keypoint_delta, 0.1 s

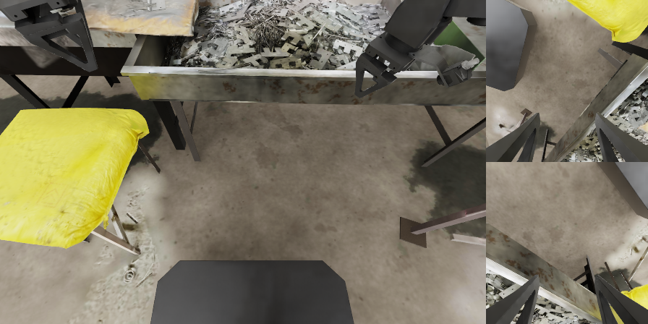R 250 290 349, -5 100 8, -75 1 -66, 61. L -242 198 314, 8 100 4, -42 0 91, 60. Base. Camera 503, 0 86 51, 100 0 0

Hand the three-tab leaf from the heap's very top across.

R500500500503500503496500497 L500500500498500504502500496 B510500500
